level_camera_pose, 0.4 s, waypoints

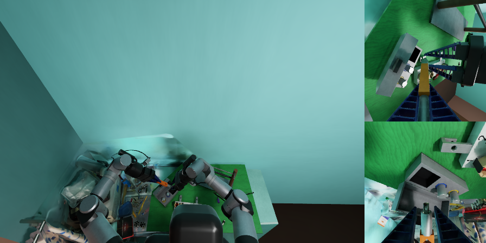R -86 1104 503, -47 88 1, -2 0 -100, 29. L -164 1038 504, 70 71 -2, 71 -70 -2, 14. Camera 1267, -1 71 71, 100 2 0
R479776376453588501498500400029 L459760376570571498571430498014

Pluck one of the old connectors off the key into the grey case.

R478777376453588501498500400028 L459759376570571498571430498000
